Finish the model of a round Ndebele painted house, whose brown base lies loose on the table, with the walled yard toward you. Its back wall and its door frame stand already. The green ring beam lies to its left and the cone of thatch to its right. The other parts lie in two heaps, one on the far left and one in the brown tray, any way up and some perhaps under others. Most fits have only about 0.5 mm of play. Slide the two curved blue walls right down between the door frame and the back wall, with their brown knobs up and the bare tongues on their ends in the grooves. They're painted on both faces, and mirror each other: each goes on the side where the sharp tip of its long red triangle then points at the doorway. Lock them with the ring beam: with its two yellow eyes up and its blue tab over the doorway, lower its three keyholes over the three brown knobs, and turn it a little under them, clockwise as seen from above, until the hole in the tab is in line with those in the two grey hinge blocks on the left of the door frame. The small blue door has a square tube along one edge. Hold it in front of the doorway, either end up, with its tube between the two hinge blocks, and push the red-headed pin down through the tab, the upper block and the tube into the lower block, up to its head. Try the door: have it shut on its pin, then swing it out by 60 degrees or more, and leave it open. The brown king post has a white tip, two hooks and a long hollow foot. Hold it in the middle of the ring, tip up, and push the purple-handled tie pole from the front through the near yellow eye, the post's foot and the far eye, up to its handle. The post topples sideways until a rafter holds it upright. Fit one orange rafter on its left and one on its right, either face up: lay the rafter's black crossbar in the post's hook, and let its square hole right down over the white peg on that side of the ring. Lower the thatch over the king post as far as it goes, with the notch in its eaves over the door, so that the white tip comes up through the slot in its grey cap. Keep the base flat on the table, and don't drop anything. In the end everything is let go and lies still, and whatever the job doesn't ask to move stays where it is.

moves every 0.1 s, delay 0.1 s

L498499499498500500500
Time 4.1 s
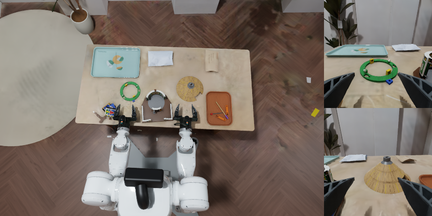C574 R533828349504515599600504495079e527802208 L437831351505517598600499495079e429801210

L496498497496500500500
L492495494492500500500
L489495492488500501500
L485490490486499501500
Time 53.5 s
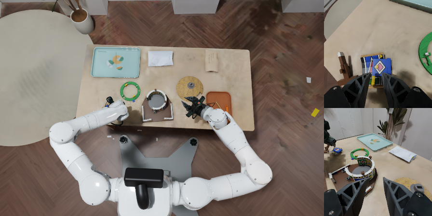C574 R528801349435550557566499575024e599740245 L412832345460587529581518556020e384735287

L500497502
L500497502
L500498501
hold
hold
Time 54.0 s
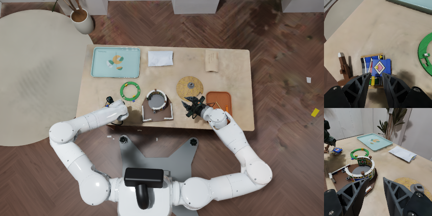C574 R528801349435550557566499575024e599740245 L412831345460587530581518556020e384735287

hold
L499502501
L498504502
L496508503499501500500
L494511503
L493512503499501500500
L494511502
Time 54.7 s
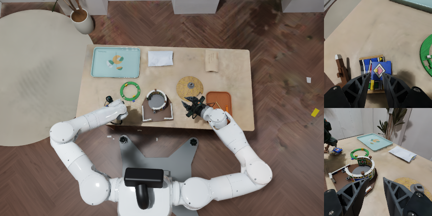C574 R528801349435550557566499575024e599740245 L410834347461587530581518556020e384736287

L496510502
L498506501
L498506501
L497507501
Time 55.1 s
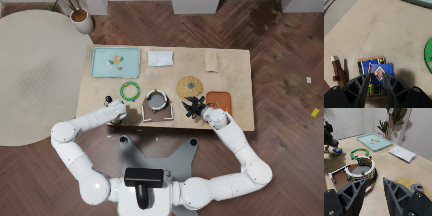C574 R528801349435550557566499575024e599740245 L409837348461587529581518555020e385737287

L496508501
L497506501e502498502
L498505501e502498502
L498502501500501500480
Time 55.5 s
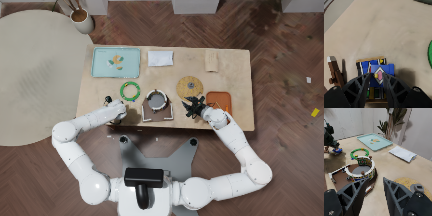C574 R528801349435550557566499575024e599740245 L408839348461587529581518555020e385738287

L499501501500501500480
L499501500499500500493
hold
hold
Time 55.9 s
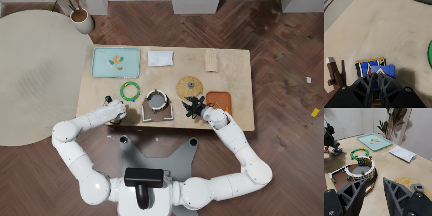C574 R528801349435550557566499575024e599740245 L408840349461587529582518555005e386738288

hold
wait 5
L500497499
L500494499
L503490500
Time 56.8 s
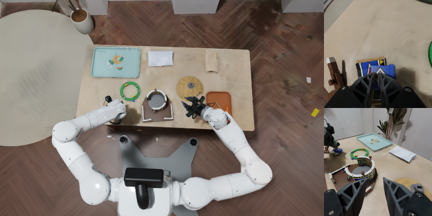C574 R528801349435550557566499575024e599740245 L408839348461588529582519554005e386737288

L504487500501498500496
L510488499501496501496
L516491499501495501496
L525497499502494500497
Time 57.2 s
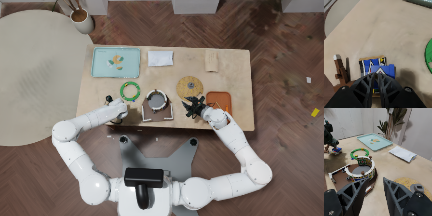C574 R528801349435550557566499575024e599740245 L412835347458587527579520558005e388737290

L527501498502492501497
L529504496501492502497
L528505497501493501497
L517503499500496500497
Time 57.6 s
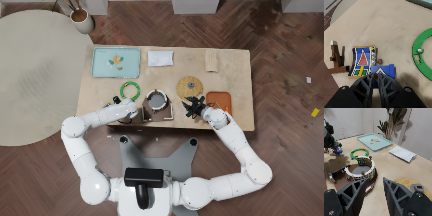C574 R528801349435550557566499575024e599740245 L421836346454586524572520566005e396738294

L514503499500496501497e517497509
L515503499501494501497e520497510
L515502501502496501497
L509503500501497501497
